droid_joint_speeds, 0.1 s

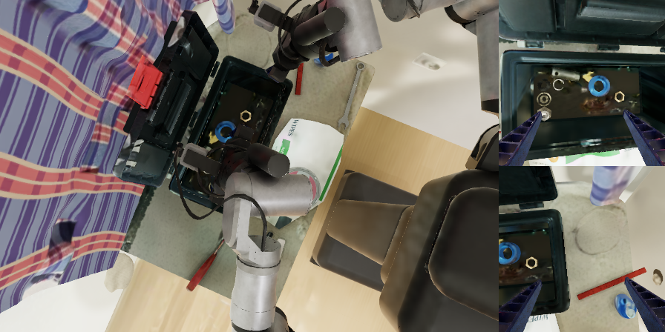R joints -80 -83 52 -105 -84 84 -40, 462 -300 193, 43 -4 -90, -8 -100 0, 102. L joints -97 35 -55 -85 70 89 17, 486 -26 193, 44 -15 -88, 0 -99 17, 103. Camera 398 19 984, 3 -6 -100, -93 -38 0

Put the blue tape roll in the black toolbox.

[0.00, 0.00, 0.00, 0.00, 0.00, 0.00, 0.00, 0.00, 0.00, 0.05, 0.00, -0.06, 0.02, 0.03, 0.01, 0.00]
